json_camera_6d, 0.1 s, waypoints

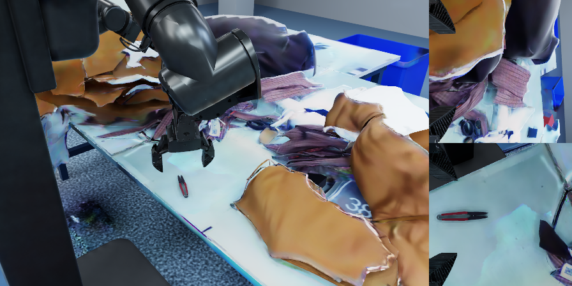R -86 69 1037, -7 63 77, 98 -10 17, 105. L -96 -297 1377, 69 29 67, 53 44 -73, 105. Camera 657, 0 -86 -51
{"right": {"position": [-0.086, 0.069, 1.037], "rotation": [-0.186, -0.767, 0.614, 0.980, -0.098, 0.174], "gripper": 0.105}, "left": {"position": [-0.096, -0.297, 1.377], "rotation": [0.501, -0.852, -0.150, 0.525, 0.437, -0.730], "gripper": 0.105}}

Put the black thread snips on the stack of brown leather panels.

{"right": {"position": [-0.085, 0.072, 1.035], "rotation": [-0.192, -0.760, 0.621, 0.979, -0.102, 0.178], "gripper": 0.105}, "left": {"position": [-0.096, -0.297, 1.377], "rotation": [0.501, -0.852, -0.150, 0.525, 0.437, -0.730], "gripper": 0.105}}
